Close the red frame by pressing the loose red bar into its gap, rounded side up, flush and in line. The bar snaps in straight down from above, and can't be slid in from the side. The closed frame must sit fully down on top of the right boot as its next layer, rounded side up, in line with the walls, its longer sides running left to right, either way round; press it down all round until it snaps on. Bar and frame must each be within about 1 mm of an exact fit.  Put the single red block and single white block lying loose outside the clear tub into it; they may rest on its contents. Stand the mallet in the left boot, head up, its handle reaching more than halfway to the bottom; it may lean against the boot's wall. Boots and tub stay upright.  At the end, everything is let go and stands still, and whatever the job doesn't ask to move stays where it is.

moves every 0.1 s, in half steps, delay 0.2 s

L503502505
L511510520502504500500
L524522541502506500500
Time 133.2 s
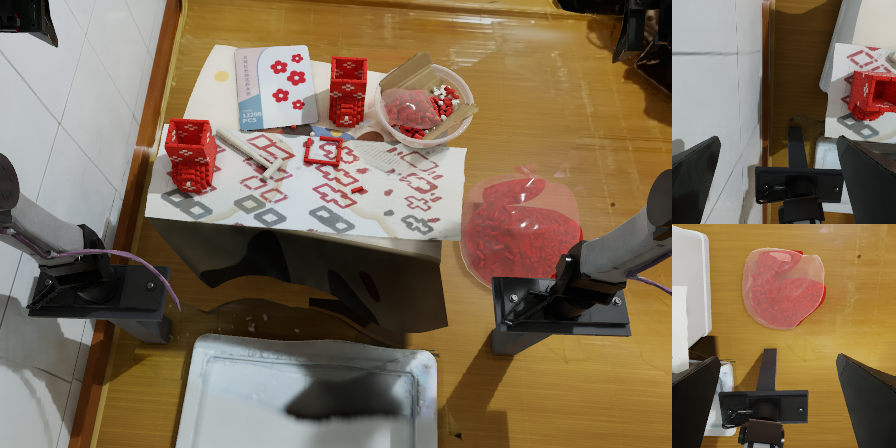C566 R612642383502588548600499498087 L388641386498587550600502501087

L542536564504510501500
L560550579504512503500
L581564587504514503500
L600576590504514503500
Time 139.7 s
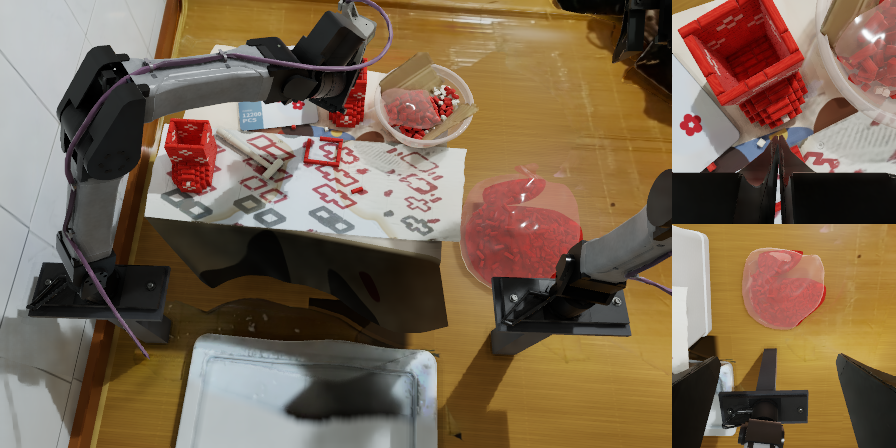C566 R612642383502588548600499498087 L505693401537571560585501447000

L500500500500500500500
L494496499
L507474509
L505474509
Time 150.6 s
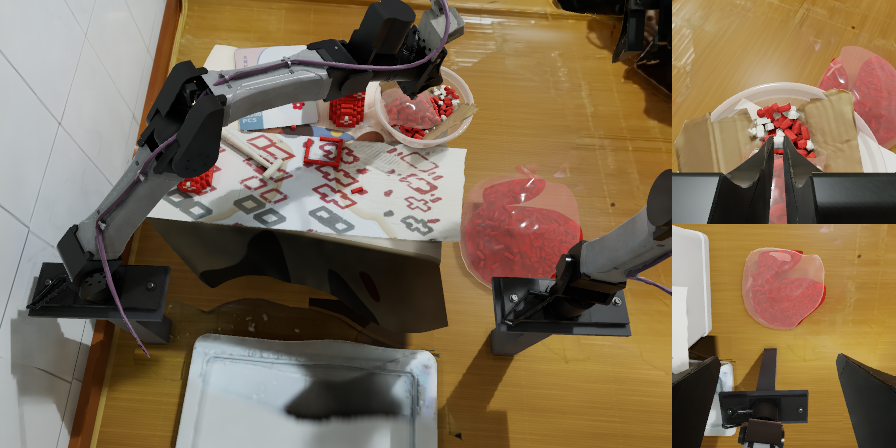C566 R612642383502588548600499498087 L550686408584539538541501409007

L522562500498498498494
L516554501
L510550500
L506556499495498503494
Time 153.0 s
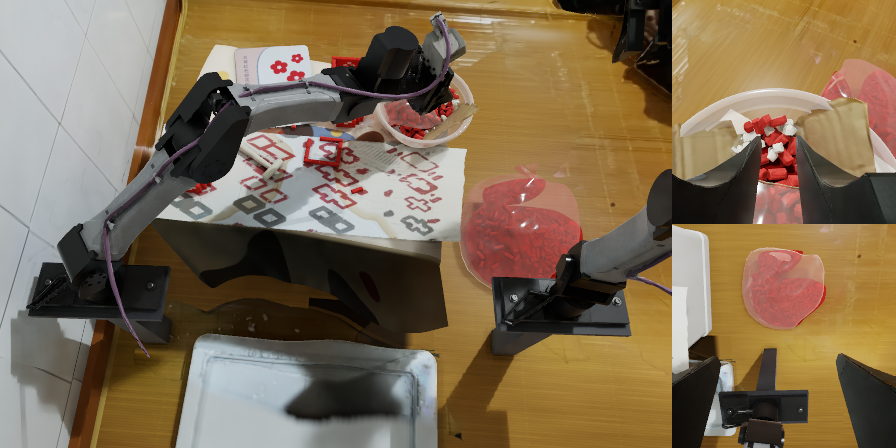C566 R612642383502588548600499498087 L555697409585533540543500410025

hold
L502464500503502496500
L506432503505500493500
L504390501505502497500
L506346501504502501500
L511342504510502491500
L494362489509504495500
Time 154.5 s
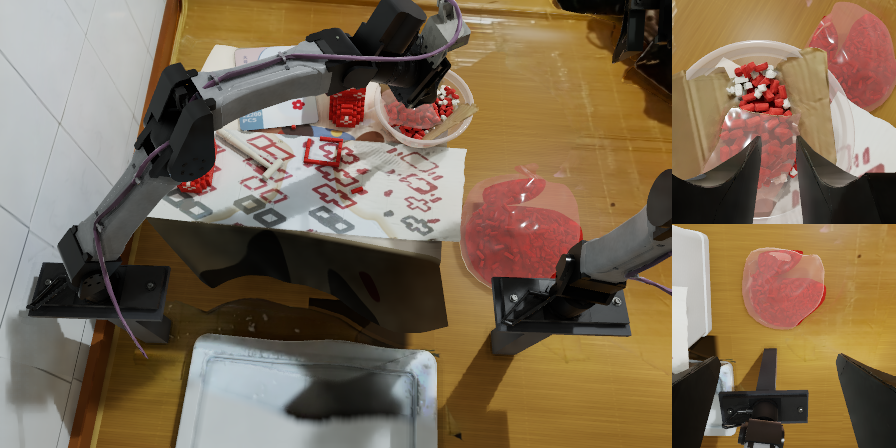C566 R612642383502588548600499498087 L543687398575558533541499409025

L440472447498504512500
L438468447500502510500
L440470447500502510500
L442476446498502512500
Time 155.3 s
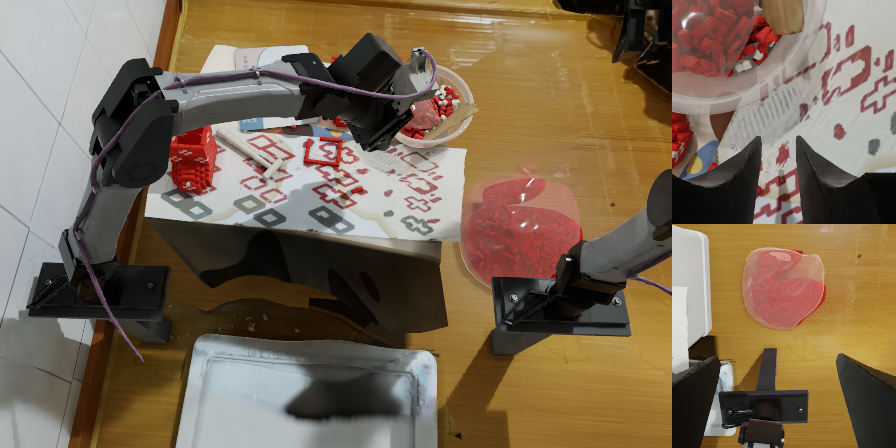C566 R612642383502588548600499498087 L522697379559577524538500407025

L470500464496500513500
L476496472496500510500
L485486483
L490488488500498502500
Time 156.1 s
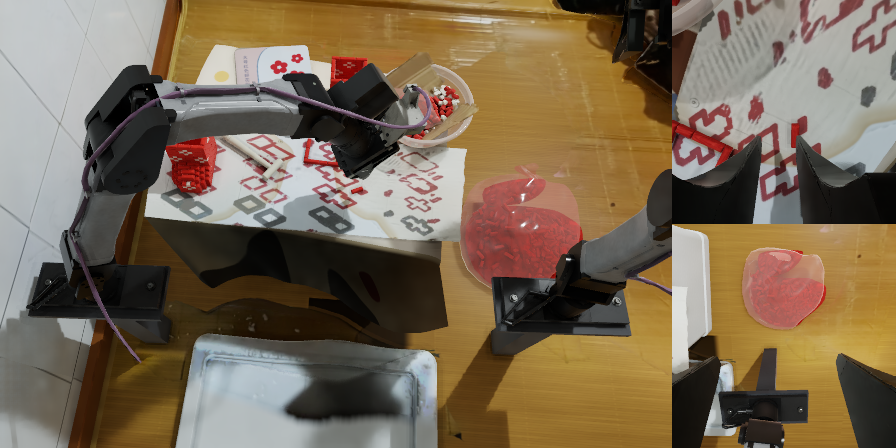C566 R612642383502588548600499498087 L514704369547586519535501406025

L499498494
L501500494498498500500
L501502494
L501502496
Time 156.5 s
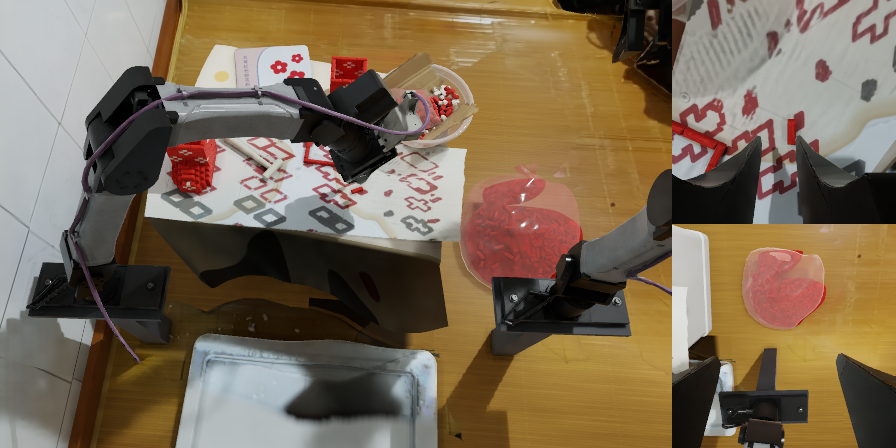C566 R612642383502588548600499498087 L513706368546587518535501406025

hold
hold
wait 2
L501510494
L504520490
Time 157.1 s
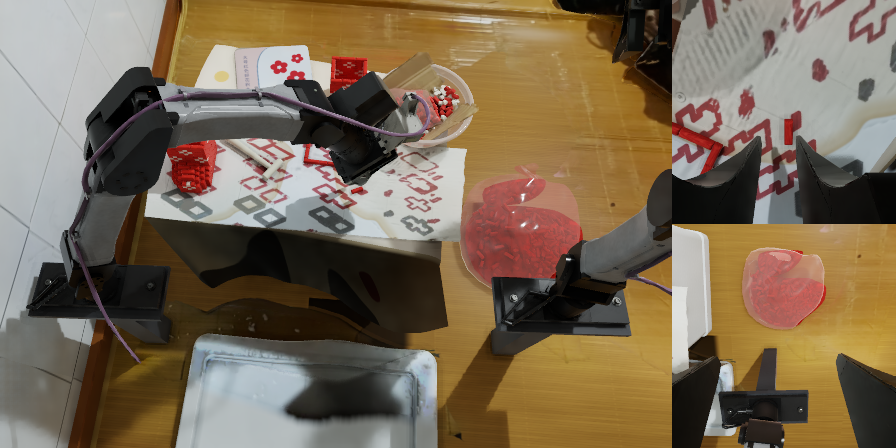C566 R612642383502588548600499498087 L513706367546587518535500406025

L502522490
L499522492
L499520496
L500520498
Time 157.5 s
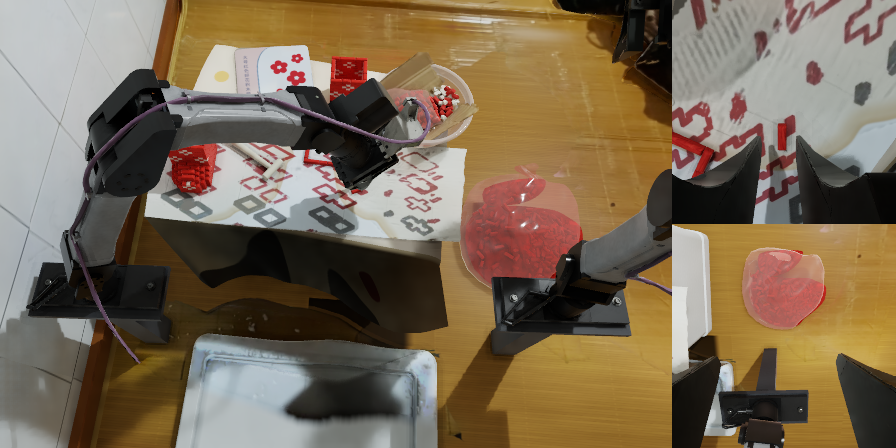C566 R612642383502588548600499498087 L514709366546587517535500407025

L500518498
L498518498
L498518500
L498514500
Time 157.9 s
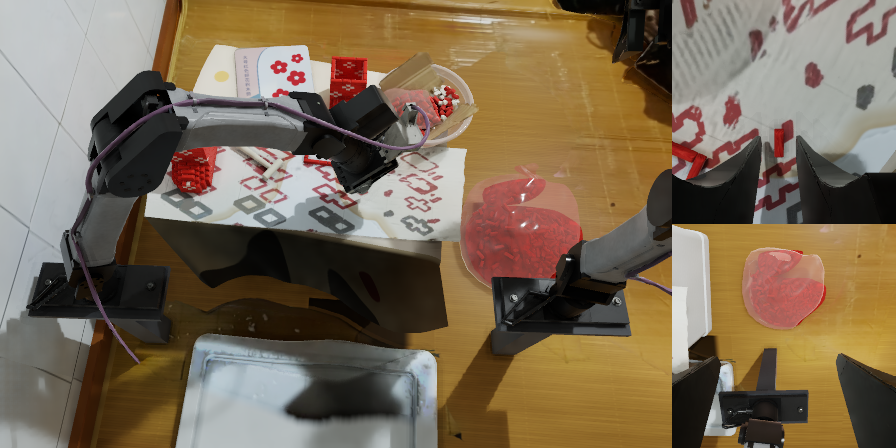C566 R612642383502588548600499498087 L514711365546587518536500407025

L498508502
L498504502
hold
hold
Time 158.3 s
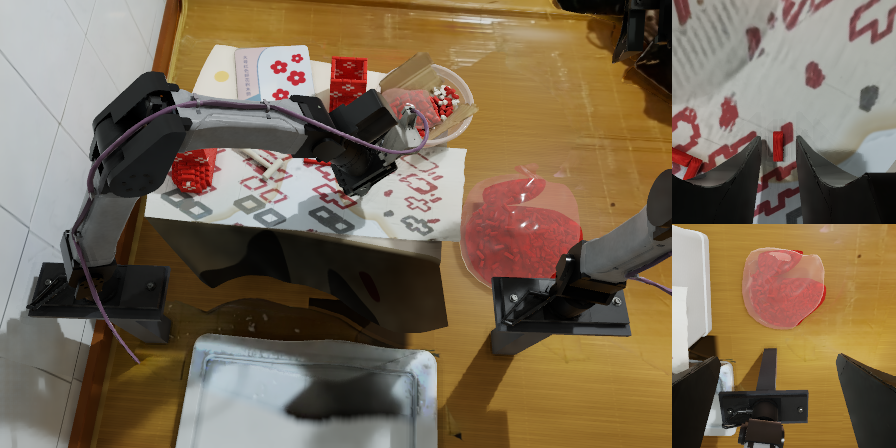C566 R612642383502588548600499498087 L514713365546587517536500407025

L500504502500500502488
L500506502500500502488
L500504502502500502493
hold
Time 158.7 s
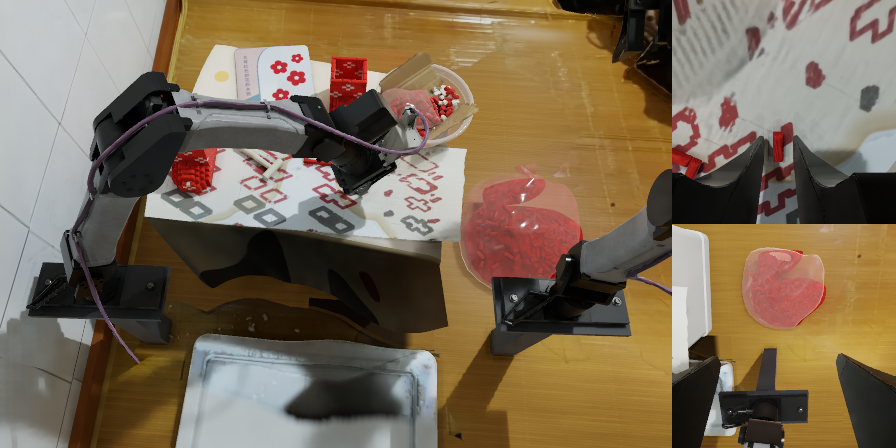C566 R612642383502588548600499498087 L514714365546587517536500407018

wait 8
L502498500
L502498500
hold
L502498500
L502498500
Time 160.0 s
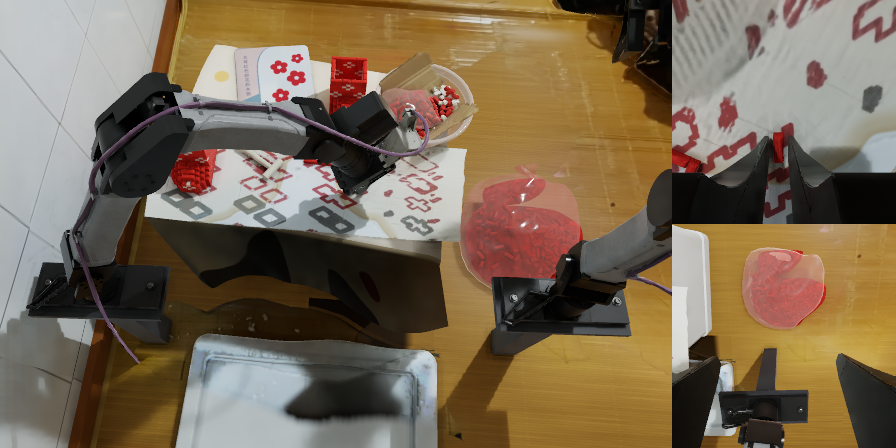C566 R612642383502588548600499498087 L514714365545588518536501407014

L502498500
L502498500
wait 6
L502498500498500498486
L502498500498500498486
L502498500500500498495
L502498500500500498495
L502498500500500498495
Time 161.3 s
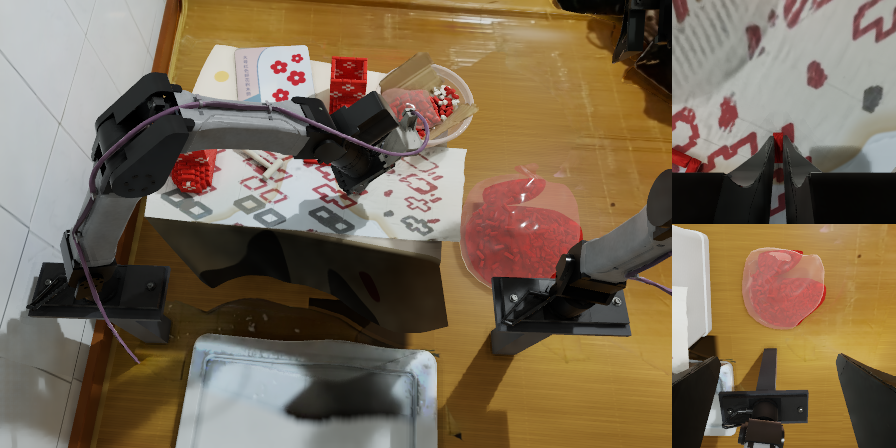C566 R612642383502588548600499498087 L514714365545588518536501407006

hold
hold
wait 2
L508460503501500494495
L517422507504500489495
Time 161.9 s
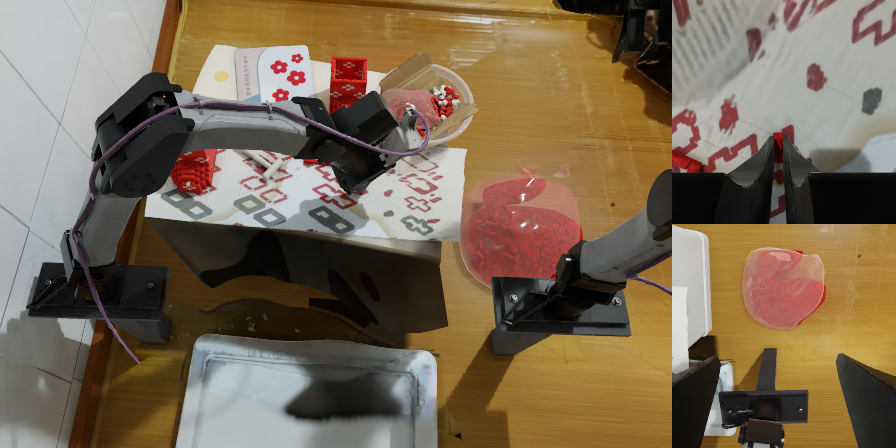C566 R612642383502588548600499498087 L514714366545587518536501407006

L502398527504502489495
L484380546506502487495
L463398563506510491495
L455422575503520492495
L454450569503528496495
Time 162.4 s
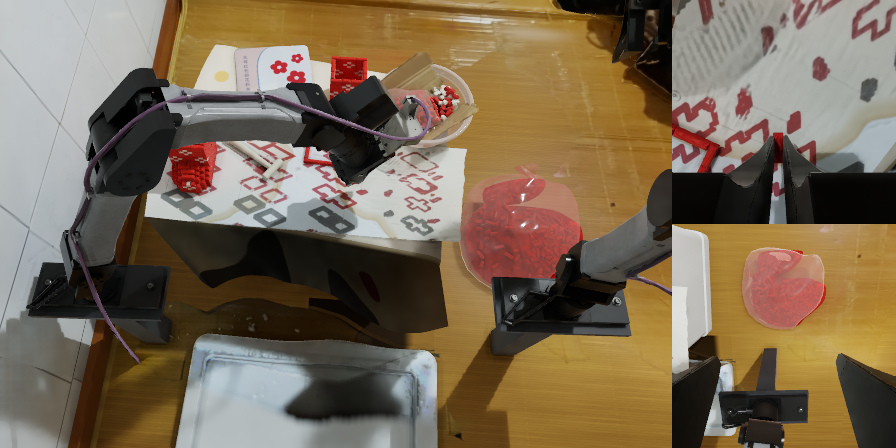C566 R612642383502588548600499498087 L512706369545588518536501407006

L453470561500540498495
L460476556501546496495
L472478546501544494495
L477490539501544494495
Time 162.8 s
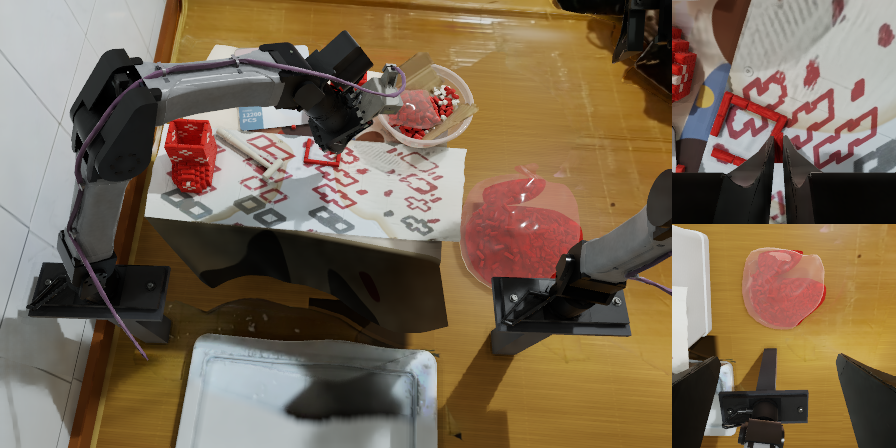C566 R612642383502588548600499498087 L502702381544589513527501404006

L482500531499544496495
L483508526499542496495
L488506520499532496495
L494504513499528494495
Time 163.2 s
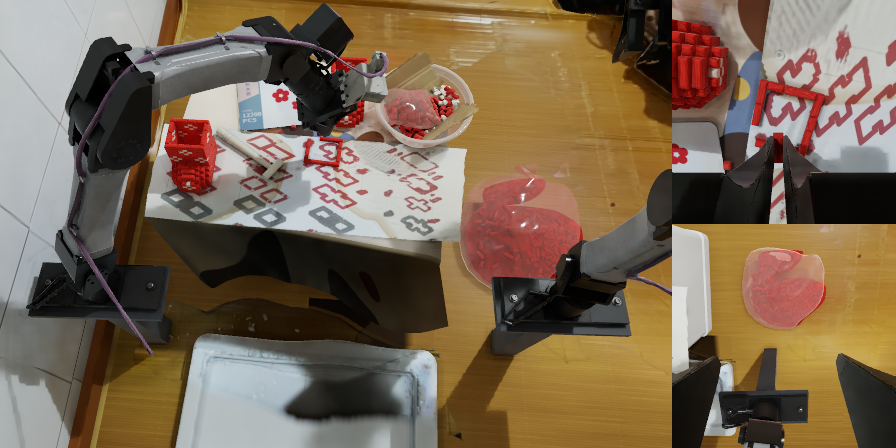C566 R612642383502588548600499498087 L497702389546589504507500400006

L498504510499524494495
L497506508497520495495
L495508507497518495495
L494508509497516495495
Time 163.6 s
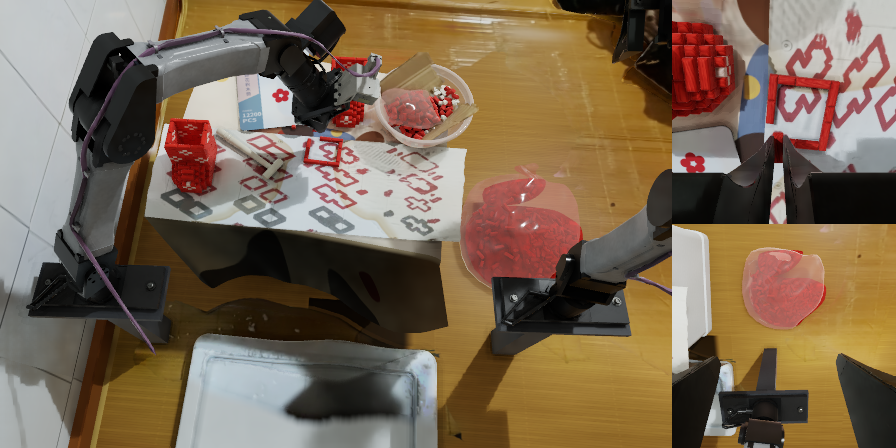C566 R612642383502588548600499498087 L495703391547588499497501400006

L494508509497514495495
L497508506496514497495
L500502502496510497495
L502498500497508495495
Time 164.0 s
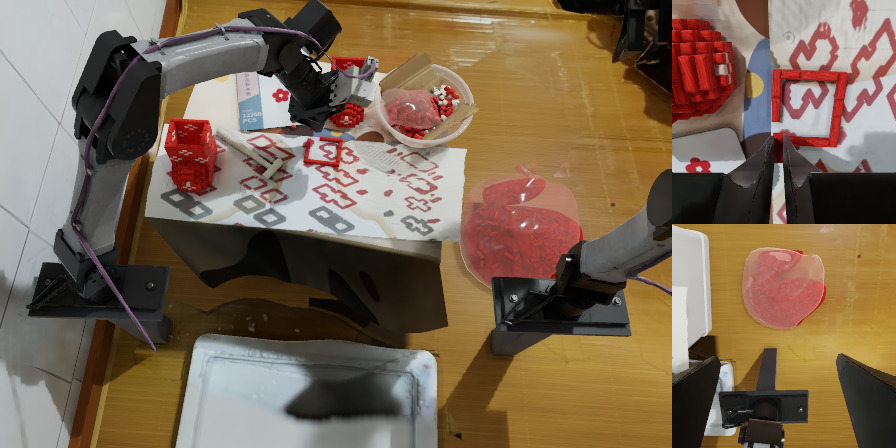C566 R612642383502588548600499498087 L494705392547588496491501400006

L502494500497504495495
L502494500497502495495
L502494500
L502494500
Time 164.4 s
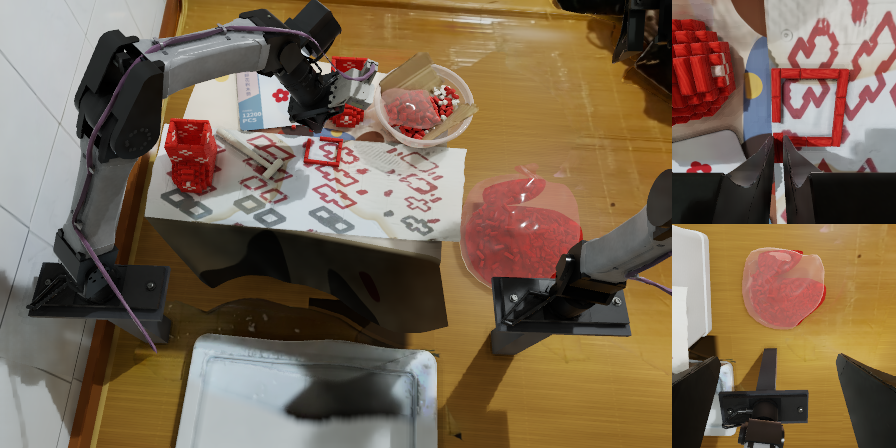C566 R612642383502588548600499498087 L494706392547588495488500401006

L502494500
L500496500
hold
hold
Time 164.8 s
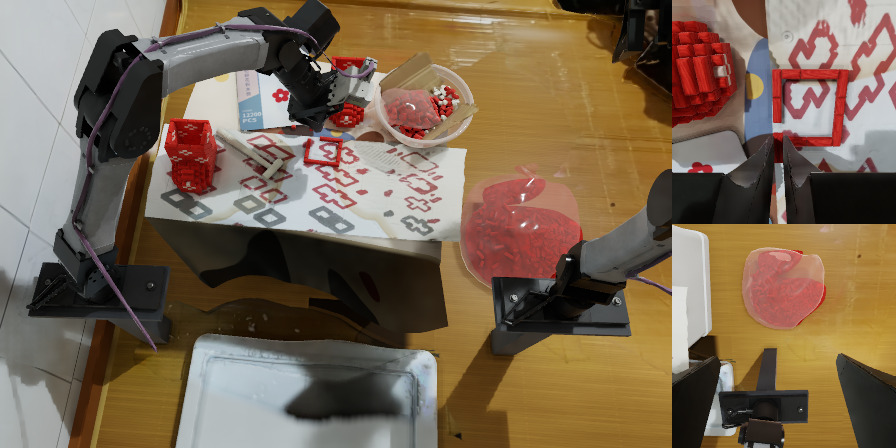C566 R612642383502588548600499498087 L494706392548587494488500401006

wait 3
L498502502
L495506503
L493510505
L493512505
L494516501
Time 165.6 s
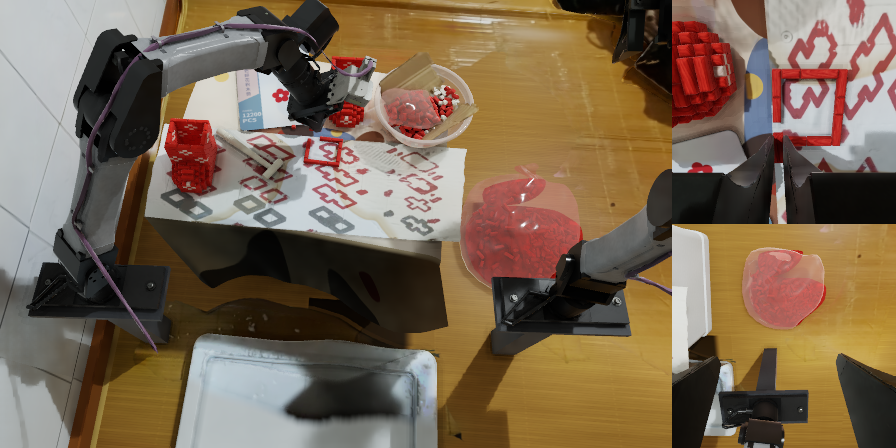C566 R612642383502588548600499498087 L494705393548587493487499401006

L496518499
L497522495
L495524493
L493528493
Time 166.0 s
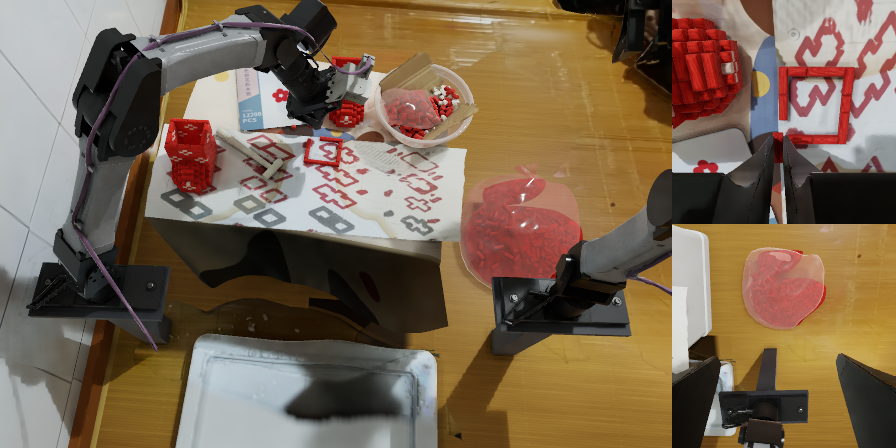C566 R612642383502588548600499498087 L494705394549587494488500401006

L491532490
L490532488495502505494
L488532488495500505494
L490528488495500505494
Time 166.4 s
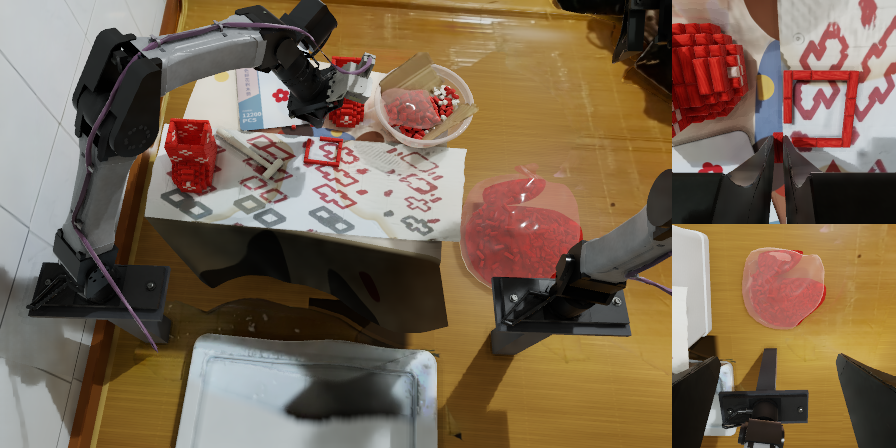C566 R612642383502588548600499498087 L494705394550586495487502401006

L490526488495500505494
L490526490495500503494
L490524488495500503494
L491522490
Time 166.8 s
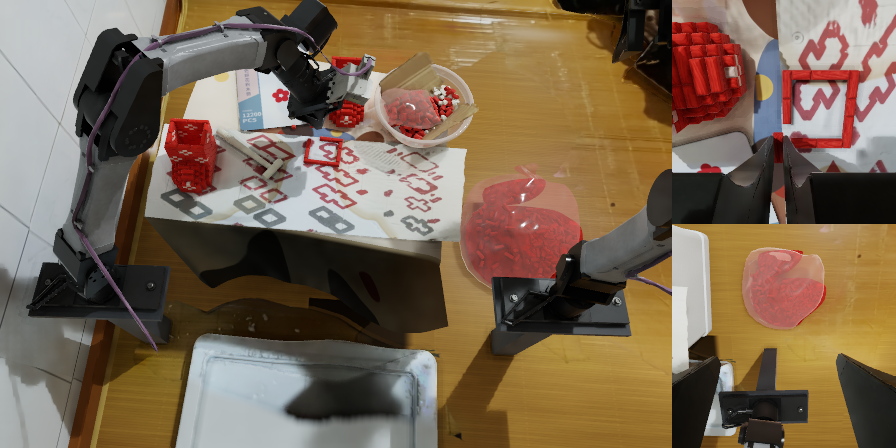C566 R612642383502588548600499498087 L494706394550587495487501401006

L495512495
L498506498
hold
hold
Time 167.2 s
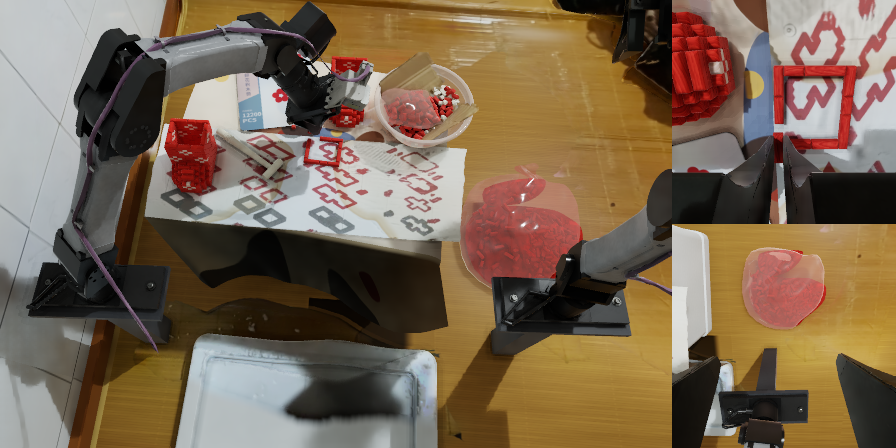C566 R612642383502588548600499498087 L493709393548587493487499401006

hold
hold
L500502500
L500504502
L498508500
